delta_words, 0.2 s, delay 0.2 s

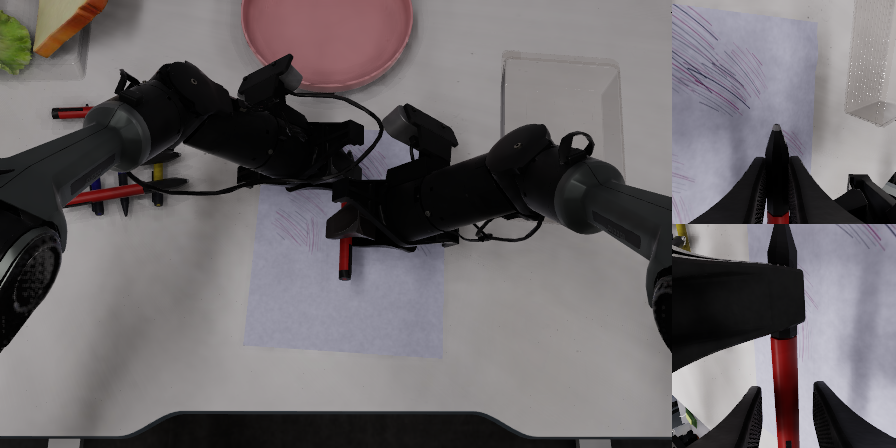R 17 801 318, -69 72 4, 72 69 -2, 29. L 13 799 379, 69 72 3, 72 -69 -4, 12. Camera 864, 0 93 37, 100 0 0

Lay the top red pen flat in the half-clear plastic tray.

R close 29 L right 0 close 12
